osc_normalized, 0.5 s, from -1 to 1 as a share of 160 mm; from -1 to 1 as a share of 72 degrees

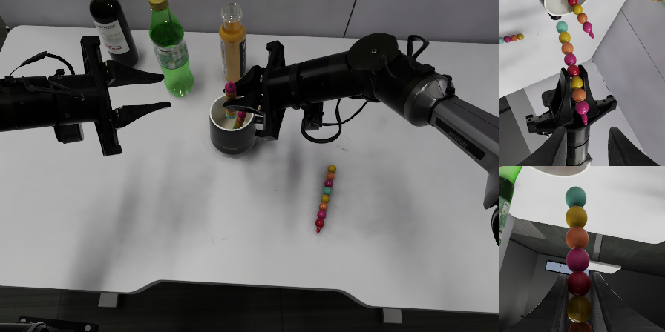R 368 49 206, 13 83 -54, -98 2 -20, 15. L 320 147 276, 45 -80 -40, 84 23 48, 29. Camera 18 0 703, 43 3 -90, 7 -100 0

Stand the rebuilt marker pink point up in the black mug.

[0.032, -0.036, -0.020, -0.021, 0.002, -0.024, 1.00, -0.018, 0.011, 0.068, 0.002, -0.028, 0.010, 0.40]
